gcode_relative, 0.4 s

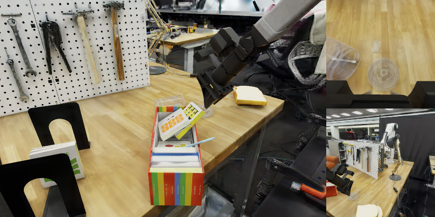R 476 -7 55, 62 -1 -78, -1 -100 1, 41. Camera 117 524 383, 66 -58 -48, -67 -74 -3

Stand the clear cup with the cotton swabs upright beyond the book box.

G91 G1 X1.4 Y0.1 Z1.6 A0.0 B-0.4 C0.2 S40.5
